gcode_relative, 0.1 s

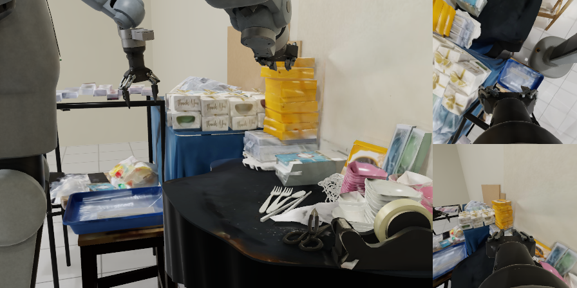R 610 -56 329, 58 72 -38, 78 -62 1, 25. L 361 407 192, 11 5 -99, -93 -36 -12, 99. Camera 118 -893 379, 35 91 -24, 93 -36 0

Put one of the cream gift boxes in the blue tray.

T1 G91 G1 X0.0 Y0.0 Z0.0 A0.0 B0.0 C0.0 S26.0
T2 G91 G1 X10.4 Y1.3 Z7.9 A1.1 B1.0 C-3.0 S99.8
